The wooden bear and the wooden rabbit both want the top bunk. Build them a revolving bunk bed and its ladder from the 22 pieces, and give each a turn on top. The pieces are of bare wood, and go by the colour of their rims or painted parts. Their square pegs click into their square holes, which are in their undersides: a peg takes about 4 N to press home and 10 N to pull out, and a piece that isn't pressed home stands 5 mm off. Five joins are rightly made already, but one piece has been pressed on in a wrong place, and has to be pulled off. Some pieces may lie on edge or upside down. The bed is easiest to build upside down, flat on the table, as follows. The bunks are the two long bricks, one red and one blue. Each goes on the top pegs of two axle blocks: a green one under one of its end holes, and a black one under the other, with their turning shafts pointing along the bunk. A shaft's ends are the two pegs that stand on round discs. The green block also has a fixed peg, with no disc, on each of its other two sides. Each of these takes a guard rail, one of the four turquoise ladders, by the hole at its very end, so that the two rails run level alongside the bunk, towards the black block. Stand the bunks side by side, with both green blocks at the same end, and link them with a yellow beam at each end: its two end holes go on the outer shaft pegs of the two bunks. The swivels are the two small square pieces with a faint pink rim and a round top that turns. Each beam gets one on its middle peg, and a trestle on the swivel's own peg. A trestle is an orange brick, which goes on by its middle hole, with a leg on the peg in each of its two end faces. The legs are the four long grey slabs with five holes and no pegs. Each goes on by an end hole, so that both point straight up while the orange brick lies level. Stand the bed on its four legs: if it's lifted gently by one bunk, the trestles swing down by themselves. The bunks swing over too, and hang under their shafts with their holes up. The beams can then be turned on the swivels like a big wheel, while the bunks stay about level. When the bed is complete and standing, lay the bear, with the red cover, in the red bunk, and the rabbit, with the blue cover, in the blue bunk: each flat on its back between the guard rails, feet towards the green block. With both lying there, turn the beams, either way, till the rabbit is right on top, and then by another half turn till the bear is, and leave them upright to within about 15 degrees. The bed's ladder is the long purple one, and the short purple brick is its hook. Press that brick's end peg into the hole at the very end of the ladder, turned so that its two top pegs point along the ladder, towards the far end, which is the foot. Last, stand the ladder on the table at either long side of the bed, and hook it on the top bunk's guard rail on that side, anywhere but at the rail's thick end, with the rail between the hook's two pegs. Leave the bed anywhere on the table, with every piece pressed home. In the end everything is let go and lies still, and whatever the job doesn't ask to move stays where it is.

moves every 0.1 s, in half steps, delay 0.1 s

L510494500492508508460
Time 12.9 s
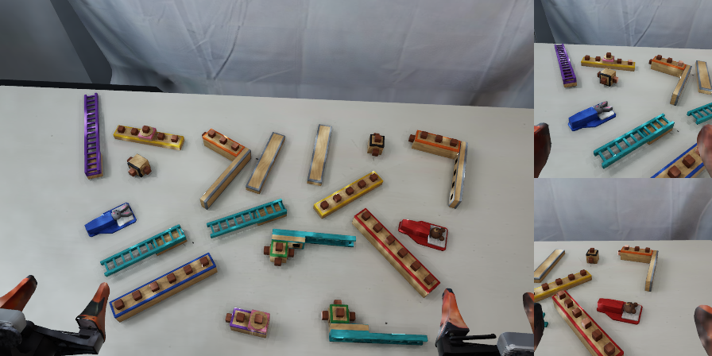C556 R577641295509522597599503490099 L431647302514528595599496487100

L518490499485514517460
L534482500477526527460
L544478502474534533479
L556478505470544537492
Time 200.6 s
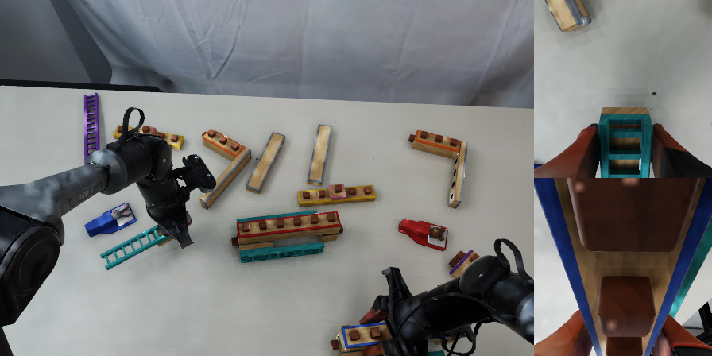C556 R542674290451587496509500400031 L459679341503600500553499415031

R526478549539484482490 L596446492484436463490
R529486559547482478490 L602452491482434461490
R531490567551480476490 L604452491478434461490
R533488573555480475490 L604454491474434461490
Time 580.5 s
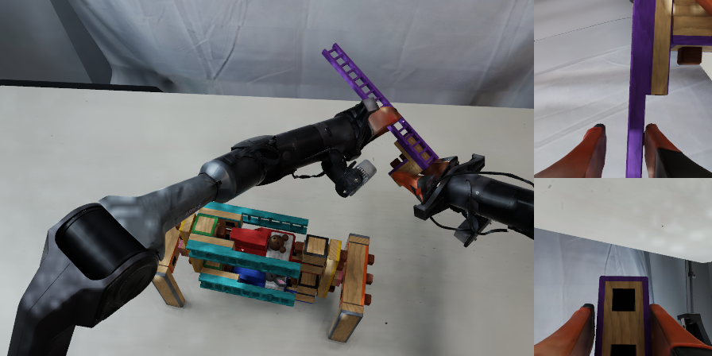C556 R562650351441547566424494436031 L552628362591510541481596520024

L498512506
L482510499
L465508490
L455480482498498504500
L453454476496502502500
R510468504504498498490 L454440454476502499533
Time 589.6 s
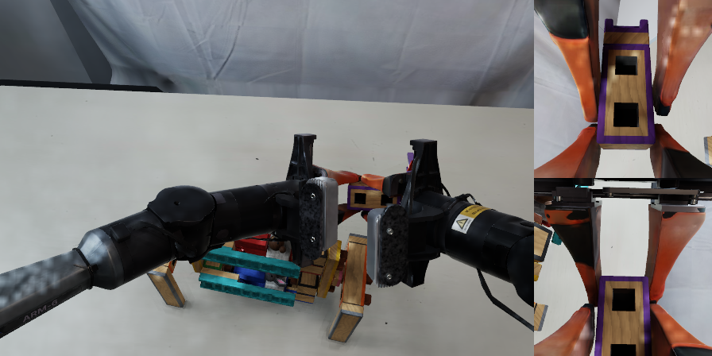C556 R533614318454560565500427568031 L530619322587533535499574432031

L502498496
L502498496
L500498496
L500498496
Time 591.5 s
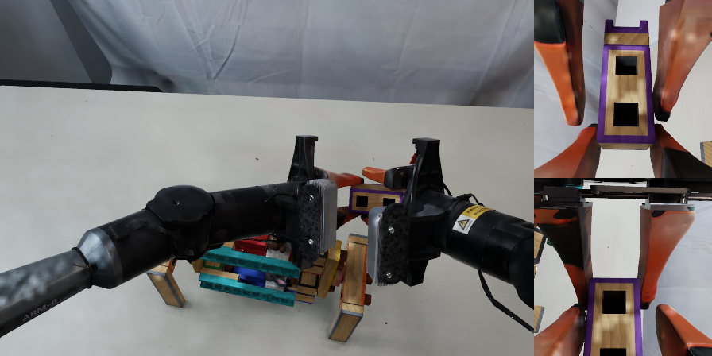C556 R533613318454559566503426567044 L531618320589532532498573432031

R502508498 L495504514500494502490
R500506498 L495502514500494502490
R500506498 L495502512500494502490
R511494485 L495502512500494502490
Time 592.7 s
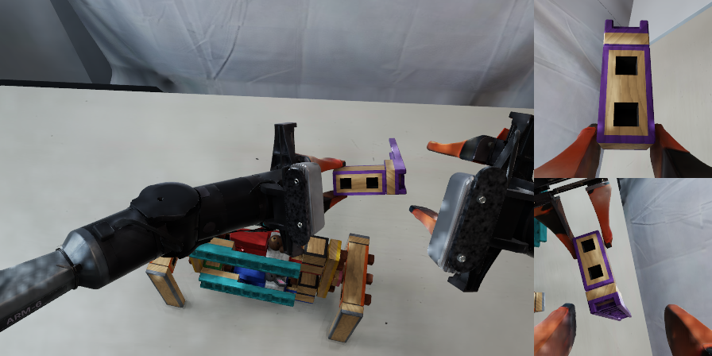C556 R544589312460555573536436568057 L521615329583531547513571431031

R446522541478480497500 L377490566487452487490
R423560530489446476500 L372500550487454487490
R415570514497432472500 L370506538485456487490
R422568502503434474500 L390518503491478484490
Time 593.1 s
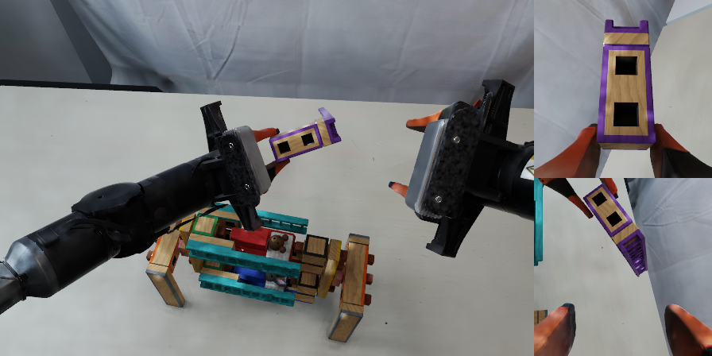C556 R535595319453564561520441578057 L500614338569529566537565433031

R430564493507440478500 L413528472499498482490
R442554495507450484500 L473526437507526484490
R450546496507458488500 L524516417515546485490
R458538498506468492500 L550504416515550487490
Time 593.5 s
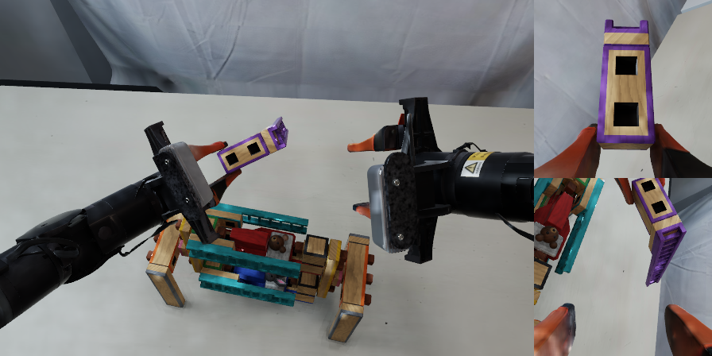C556 R526604318444567548488436576057 L491619333574524563539561431031

R464534498504474494500 L550502420514548491490
R470530503500484498500 L539504434510538494490
R474528507498490500500 L531508442506532496490
R482520507496496500500 L520510463504522498490
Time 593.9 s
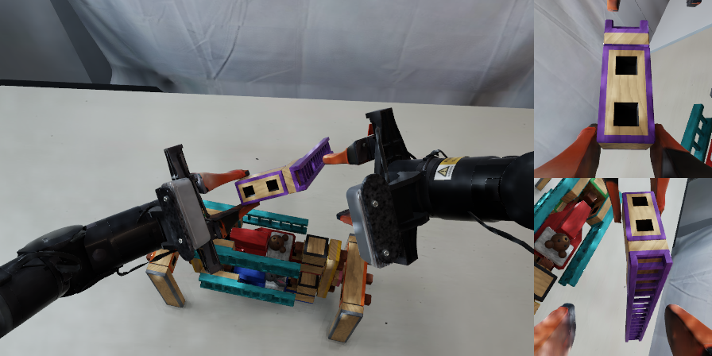C556 R522607317441568544479434572057 L497619323586517549528564429031

R488514503 L511510477502514498490
R494510500 L507508488500508500490
R496508500 L504508492
R496508500 L504508494
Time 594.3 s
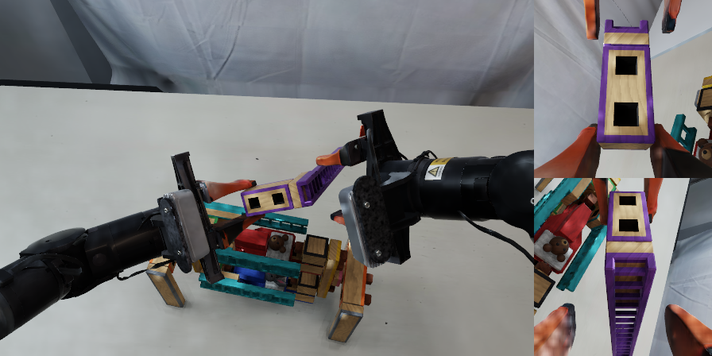C556 R520608318440568543478434572057 L498619320589516544523565428031

R496508500 L502508496
R496508500 L502506496
R498506500 L502504496
R498504498
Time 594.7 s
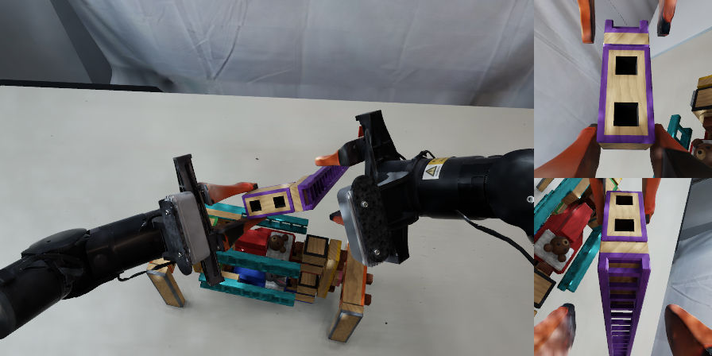C556 R520609318440568542477435573057 L499620319589516542522565427031

hold
hold
hold
hold
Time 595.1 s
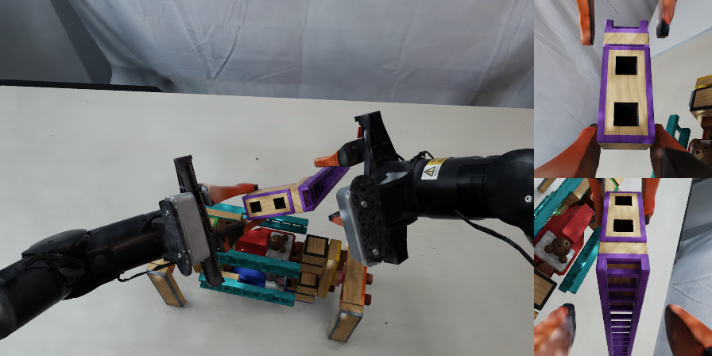C556 R520609318440568542478436573057 L499620319589517542522565427031

R488512507500498502500
R480522511
R477524515500496502500
R485514515
R489510513
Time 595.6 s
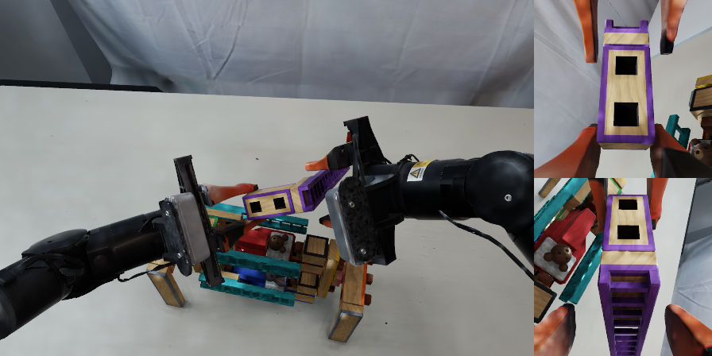C556 R517613319439568540478437575057 L499620319589517542522565427031

R488508511
R488510511
R489510513
R490508510
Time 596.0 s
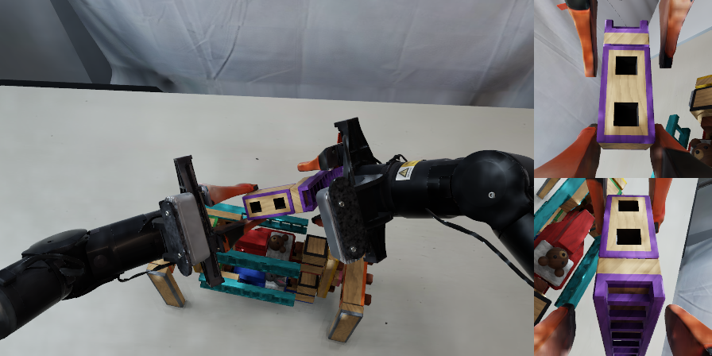C556 R515615321439568539477437574057 L499620319589517542522565427031

R492508510
R492506510
R496504508
R498500506
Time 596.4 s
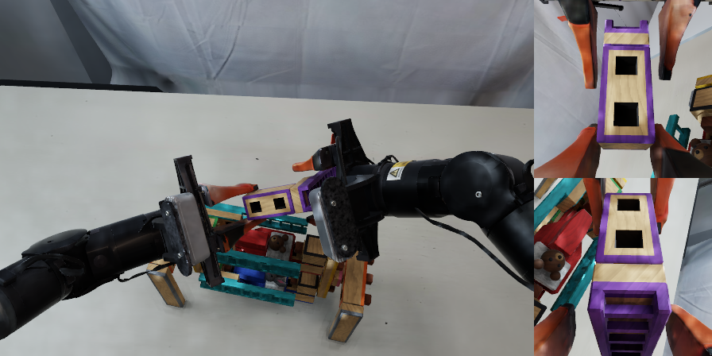C556 R514617322439568540477437574057 L499620319589517542522565427031

R500496502
R500496502
R500496502502500500460
R500496502504500500460
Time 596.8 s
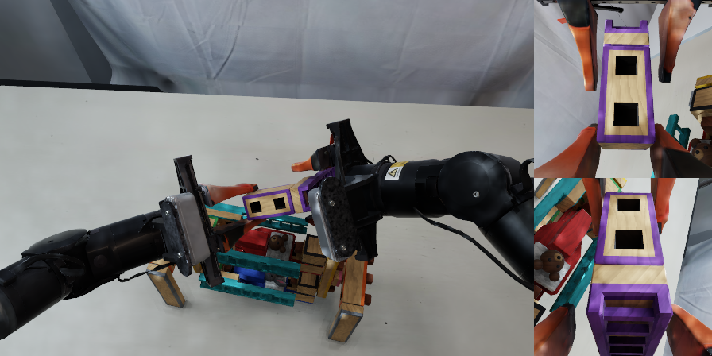C556 R513617322439568539477437574050 L499620319589517542522565427031

R500496502502500500460
R500496500502500500469
R500496500502500500469
R500496500502500500470
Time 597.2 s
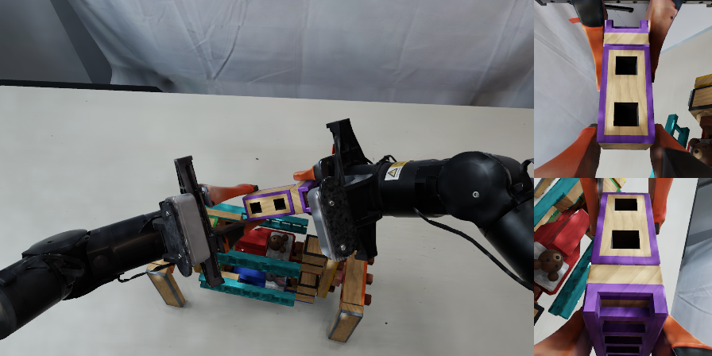C556 R513617322439568540478436574031 L499620319589517542522565427031

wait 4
R500500500
R500500500498500502490
L500500500500500500515
L500500500500500500515
L500500500500500500512
hold
hold
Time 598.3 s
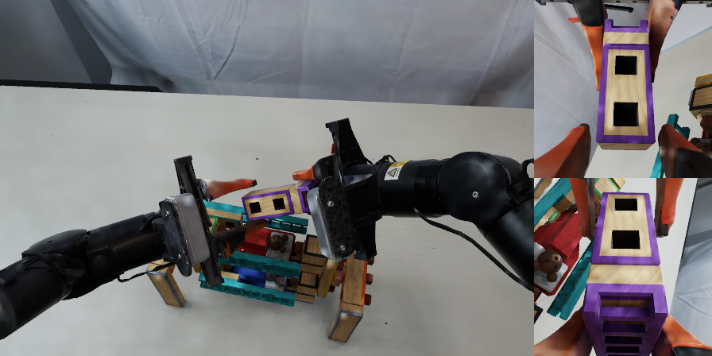C556 R513617322438568540478436574031 L499620319589517542522565427045

hold
L486498495
L471494487
L457486472
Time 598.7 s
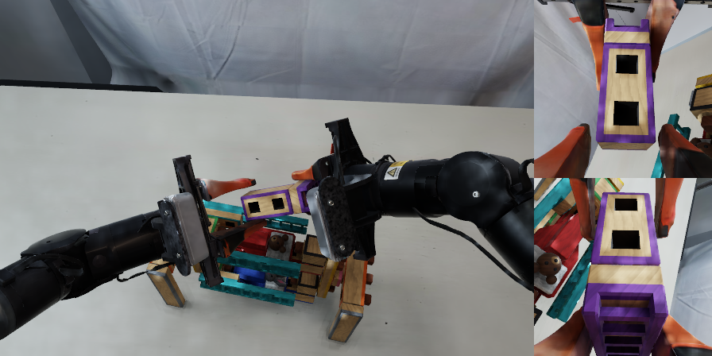C556 R513617322438567540478436574031 L497619319589516543523565427045

L452484458504502502500
L466492464
L488488465508504502512
L505484468510504502512
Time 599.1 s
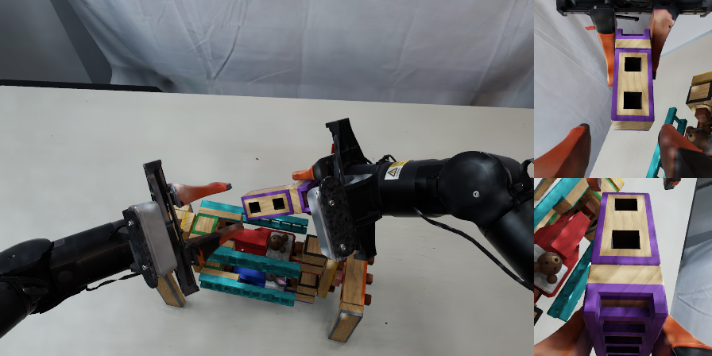C556 R513617322438568540478436574031 L491616314589514543524566429051

L509484472510504502506
L509488478508502504500
L509490486508500504500
L508492490506498502500
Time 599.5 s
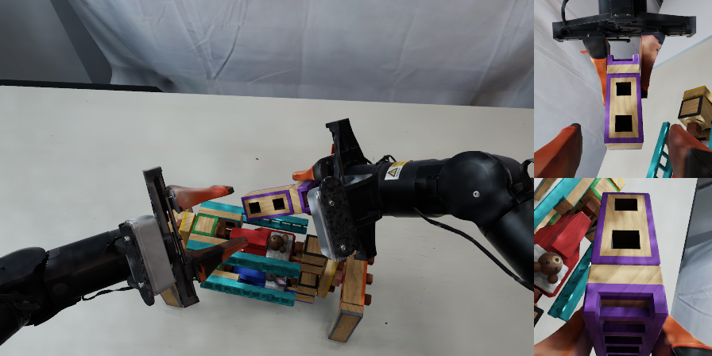C556 R513617322438568540478436574031 L493613310591512540521569431056

R494502498506500498490 L510494500506498502500
R488502497510500498490 L512498505
R488498499512502497490 L510500508
R486490501516504499490 L506502510
